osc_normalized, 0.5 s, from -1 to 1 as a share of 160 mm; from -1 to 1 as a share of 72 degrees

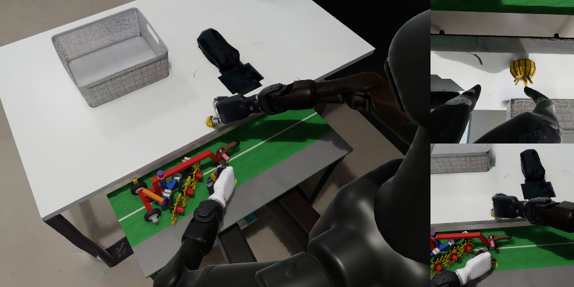R 565 19 42, 71 7 -70, -10 99 -1, 56, tips 1 78 170, -1 147 184, -14 93 121, -32 100 124, -51 106 119. L 437 104 -106, 84 7 -53, 6 -100 -3, 35, tips -4 95 164, -4 152 169, 12 111 112, 28 109 113, 48 110 110. Camera -14 345 882, 48 -26 -84, -47 -88 0

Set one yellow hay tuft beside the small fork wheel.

[0.000, 0.000, 0.000, 0.000, 0.000, 0.000, -0.29, 0.000, 0.000, 0.000, 0.000, 0.000, 0.000, 0.000, 0.000, 0.000, 0.000, 0.000, 0.000, 0.000, 0.000, 0.000, 0.000, 0.009, -0.001, 0.000, 0.000, 0.000, 1.00, 0.000, 0.000, 0.000, 0.000, 0.000, 0.000, 0.000, 0.000, 0.000, 0.000, 0.000, 0.000, 0.000, 0.000, 0.000]
